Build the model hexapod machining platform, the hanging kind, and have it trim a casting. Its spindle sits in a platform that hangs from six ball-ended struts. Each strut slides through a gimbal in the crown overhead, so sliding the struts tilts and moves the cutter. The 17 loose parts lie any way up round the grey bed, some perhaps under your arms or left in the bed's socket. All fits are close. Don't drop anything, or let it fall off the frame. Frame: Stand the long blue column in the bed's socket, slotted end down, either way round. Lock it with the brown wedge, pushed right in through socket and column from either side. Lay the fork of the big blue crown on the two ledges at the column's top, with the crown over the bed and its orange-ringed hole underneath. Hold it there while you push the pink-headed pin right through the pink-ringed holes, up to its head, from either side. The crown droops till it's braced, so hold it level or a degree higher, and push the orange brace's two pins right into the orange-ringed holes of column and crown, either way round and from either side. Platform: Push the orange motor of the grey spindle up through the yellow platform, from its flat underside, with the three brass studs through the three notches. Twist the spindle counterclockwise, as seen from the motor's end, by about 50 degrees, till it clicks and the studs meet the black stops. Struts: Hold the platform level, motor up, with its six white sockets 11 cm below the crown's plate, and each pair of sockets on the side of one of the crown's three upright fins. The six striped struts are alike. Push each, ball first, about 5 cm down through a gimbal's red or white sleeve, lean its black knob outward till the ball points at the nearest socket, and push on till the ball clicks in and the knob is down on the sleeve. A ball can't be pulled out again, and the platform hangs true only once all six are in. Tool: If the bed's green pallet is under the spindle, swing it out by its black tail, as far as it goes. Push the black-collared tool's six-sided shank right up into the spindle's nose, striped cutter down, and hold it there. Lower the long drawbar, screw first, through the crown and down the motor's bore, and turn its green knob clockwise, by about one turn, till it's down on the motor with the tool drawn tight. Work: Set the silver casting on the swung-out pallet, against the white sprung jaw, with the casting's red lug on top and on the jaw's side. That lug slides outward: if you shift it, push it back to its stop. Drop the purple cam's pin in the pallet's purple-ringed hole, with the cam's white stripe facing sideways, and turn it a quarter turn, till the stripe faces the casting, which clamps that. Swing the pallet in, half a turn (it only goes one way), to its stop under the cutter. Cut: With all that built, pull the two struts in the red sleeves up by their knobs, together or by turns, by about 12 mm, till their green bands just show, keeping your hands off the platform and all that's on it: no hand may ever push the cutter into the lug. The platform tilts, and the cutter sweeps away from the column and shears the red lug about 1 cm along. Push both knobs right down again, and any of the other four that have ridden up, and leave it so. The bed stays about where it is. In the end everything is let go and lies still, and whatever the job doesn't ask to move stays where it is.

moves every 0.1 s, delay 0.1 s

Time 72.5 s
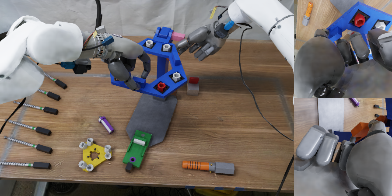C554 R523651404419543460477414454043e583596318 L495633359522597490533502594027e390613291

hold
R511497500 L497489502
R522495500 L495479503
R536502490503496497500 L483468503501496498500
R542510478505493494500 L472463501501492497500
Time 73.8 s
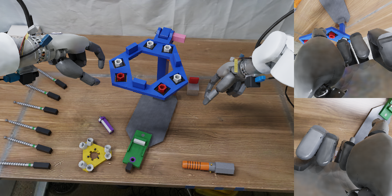C554 R551671368461584462474451417057e621602285 L466628357537593503501497600039e381618258

R522534447516488482500 L469559489498490495500
R522534446515488482500 L470564489498489495500
R518532449513488483500 L473568487497490494500
R516530452512488484500 L473569488497491495500
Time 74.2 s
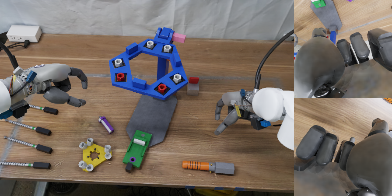C554 R558680353486597479478476405057e628601270 L455647356542591508488496599039e386631240

R512525461508490488500 L475571490497492496500
R509523466504492491500 L478572490497493496500
R508519475504494494500 L480572489497493496500
R507517477503495496500e501515461 L480572490498493496500
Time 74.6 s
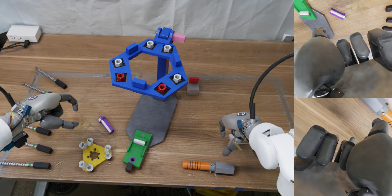C554 R563687342508600494488495401057e629604259 L444675354545588514476497597039e393637224

R508519476502495496500e500512462 L485563491498494496500
R511520478504494495500e500509465 L490554492497495497500
R511527478503495495500e499513468 L498539496498498499500
R510533479502496495500e498518472 L504530499
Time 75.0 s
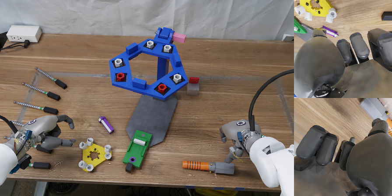C554 R564690339511599499493500400057e629608252 L439694352547587516470499595039e397640219

R507530482499499497500 L506518501
R503522487 L505512500
R501509497 L503506500
R500505498e498510488 L501503500
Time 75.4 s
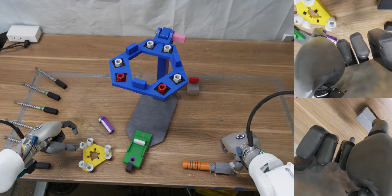C554 R566699335515599500495501400057e628613245 L441700352547587515470500595039e398641221

R500502499e498508489 L500502500
R501502498
R501502498
hold
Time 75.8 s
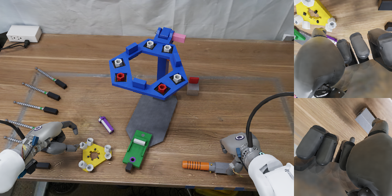C554 R566699335515599500495500400057e628616244 L441701352547587515470500595039e398642221

hold
hold
L504510500
L508520500
L510525499
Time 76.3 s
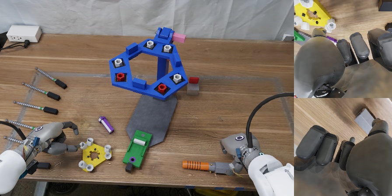C554 R566700334515599500495500400057e628616243 L442704353547587516470499595039e399643221

L510523500499500499500
L507516501
L505511501
L502505501
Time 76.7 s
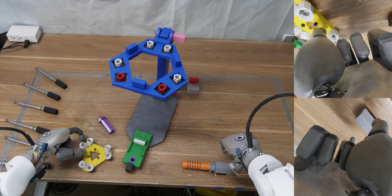C554 R566700334515599500495500400057e628616243 L445711353547587515470500595039e400645223

L501502500
L500501500500500500460
L500501500500500500460
L500500500499500500484
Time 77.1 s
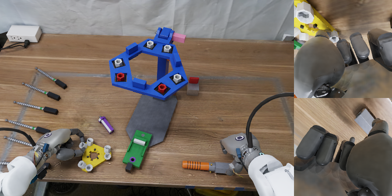C554 R566700334515599500495500400057e628616243 L445712353548587515470500595019e400645223

L500500499499500500484
L500500499500500500484
hold
hold
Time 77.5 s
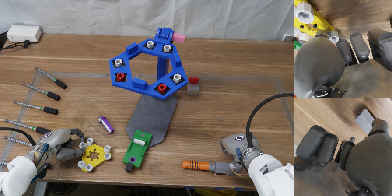C554 R566700334515599500495500400057e628615243 L445712353548587515470501595019e400645224

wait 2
R494497501500500505491
R487495501500501509491
R479489502501503513500e497511481
R471487501502503518500e492523471
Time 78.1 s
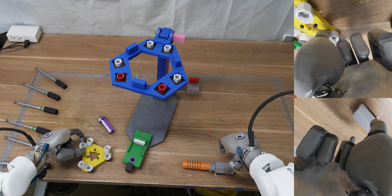C554 R562698335506600500494500400050e628615242 L445712353548587515470501595019e400645223

R471491501501504519500
R476497500500504517500
R484507501501503510500
R492516501501501504500e491519491
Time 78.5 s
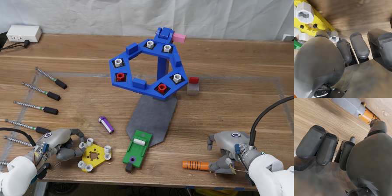C554 R552695336483599502490501401050e624623233 L445712353548587515470501595019e400645223

R496517499e493514495
R497511500
R499505501
R499502501
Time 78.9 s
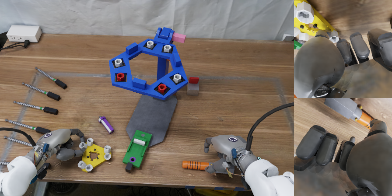C554 R550701336481598502489500401050e622628231 L445712353548587515470501595019e400645223

hold
hold
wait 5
R508496499500500497510
R517492499500500494510
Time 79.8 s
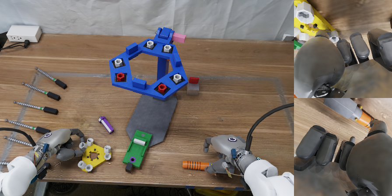C554 R550701336482598503489501401051e622627231 L445712353548587515470501595019e400645223

R530487498500499490505
R539484496499498487500
R539489496499498487500e507479489
R534496495499498489500e501491484
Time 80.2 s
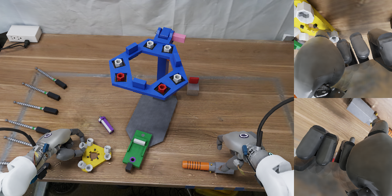C554 R564695336498600503492502400057e626619231 L445712353548587515470501595019e400645223

R520509495499499494500
R510517497
R502516497
R500510499e495512494
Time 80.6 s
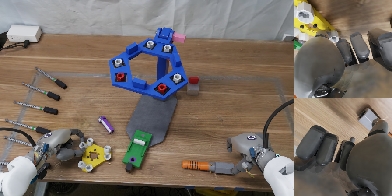C554 R569698334503600502492502400057e626618228 L445712353548587515470501595019e400645223

R500504501e494513493
R500503500
hold
hold
